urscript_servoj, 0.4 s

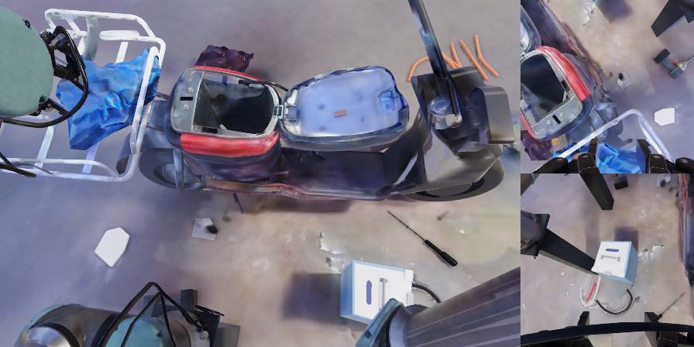R joints 54 -74 87 -77 -92 46, 453 -453 823, -37 22 -90, 92 19 -33, 62. L joints 92 -113 101 -90 -87 -57, 366 434 1014, 20 7 -98, -85 51 -14, 44. Camera 93 28 1397, 41 16 -90, 17 -98 -9
servoj([0.9375, -1.2966, 1.5161, -1.3442, -1.6101, 0.7944]) # right
rq_move(75) # right
servoj([1.6084, -1.9704, 1.7655, -1.5744, -1.5116, -0.9951]) # left
rq_move(127) # left

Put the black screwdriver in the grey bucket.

servoj([0.8130, -1.3617, 1.8280, -1.6370, -1.7671, 0.8660]) # right
